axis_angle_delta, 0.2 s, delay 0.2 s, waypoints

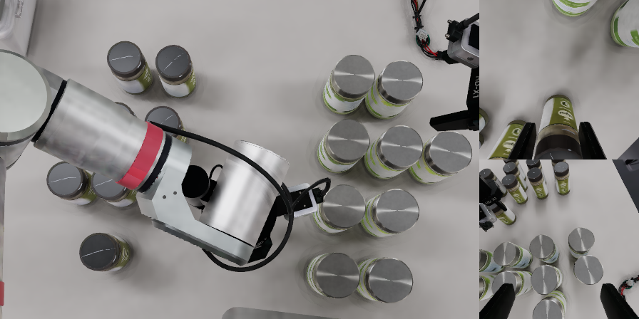R 428 -227 246, -1 64 -77, 98 -14 -13, 87. L 235 24 108, 0 0 -100, -91 -41 0, 42. Camera 170 14 967, 18 2 -98, 12 -99 0

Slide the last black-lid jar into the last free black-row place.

right position: 0.1 0.0 0.0; rotation: 0.25 -0.03 -0.97 0.1; gripper: 8.8
left position: -0.1 0.5 -2.5; rotation: 0.48 0.36 -0.80 0.5
